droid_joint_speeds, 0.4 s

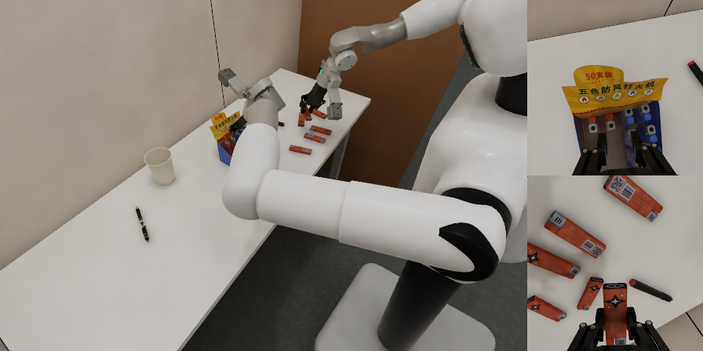R joints 115 47 -129 -91 -9 -8 48, 525 -259 108, 37 2 -93, 52 83 23, 24. L joints -86 16 90 -71 -124 24 52, 626 3 138, 61 -14 -78, -14 -99 7, 29. Camera 64 535 750, 44 -51 -74, -77 -64 -1

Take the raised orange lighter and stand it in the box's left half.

[-0.03, 0.07, 0.11, -0.48, -0.62, 0.12, -0.14, 1.00, -0.12, 0.35, -0.11, -0.13, -0.07, 0.56, -0.64, 0.59]
